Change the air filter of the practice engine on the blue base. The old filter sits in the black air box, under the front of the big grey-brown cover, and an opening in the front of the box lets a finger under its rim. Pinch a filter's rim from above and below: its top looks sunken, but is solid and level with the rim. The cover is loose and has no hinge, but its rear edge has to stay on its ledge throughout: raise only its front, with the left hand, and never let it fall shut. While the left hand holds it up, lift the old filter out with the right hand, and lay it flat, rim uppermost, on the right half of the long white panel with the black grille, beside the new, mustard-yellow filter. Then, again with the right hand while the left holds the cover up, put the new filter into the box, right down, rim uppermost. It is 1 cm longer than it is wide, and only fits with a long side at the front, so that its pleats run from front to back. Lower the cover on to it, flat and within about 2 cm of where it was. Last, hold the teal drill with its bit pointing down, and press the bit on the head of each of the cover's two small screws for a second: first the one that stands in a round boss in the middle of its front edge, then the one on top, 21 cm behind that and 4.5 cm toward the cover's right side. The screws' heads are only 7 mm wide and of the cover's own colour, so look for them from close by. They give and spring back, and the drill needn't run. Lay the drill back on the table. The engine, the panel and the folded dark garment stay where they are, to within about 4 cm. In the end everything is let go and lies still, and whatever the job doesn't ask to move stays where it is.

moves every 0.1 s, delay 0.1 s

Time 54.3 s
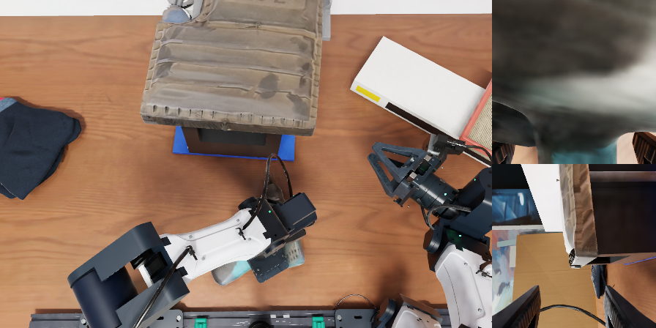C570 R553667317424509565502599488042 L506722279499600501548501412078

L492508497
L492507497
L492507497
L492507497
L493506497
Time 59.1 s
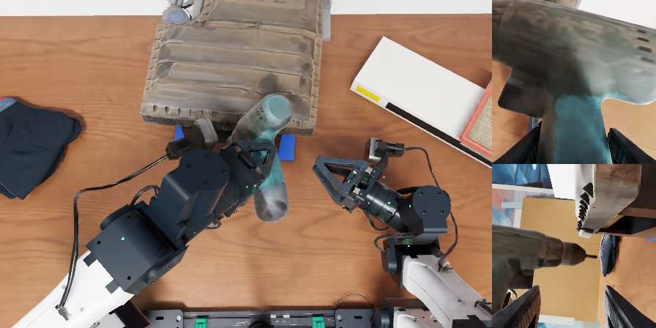C570 R521669308413498549498600501042 L506644309561542567532409527045

R488522503490506502500 L486424519510486455490
R502513504493507501500 L486431515511489458490
R501512501495504500500 L486438512512491463490
R500512497495501500500 L486444505511494473490
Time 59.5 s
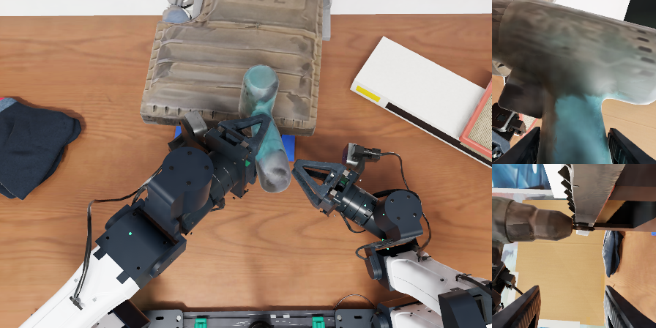C570 R519671310415499553496600497042 L505641317562520576497404529045

R499512496496500499500 L488445499511496482490
R499509496497500499500 L489444497512497486490
R499505498 L490444496513498488490
R499503499 L490445495513498489490
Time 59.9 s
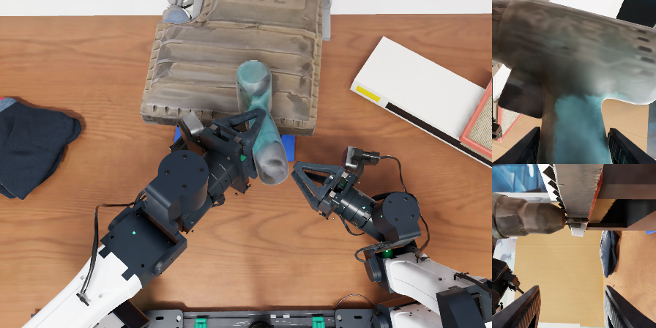C570 R519673310416501554497600494042 L504641318561518577490405530045

R500502499 L490445495514498489490
L490446495513499490490
L490451494512499492490
L492459495510499494490
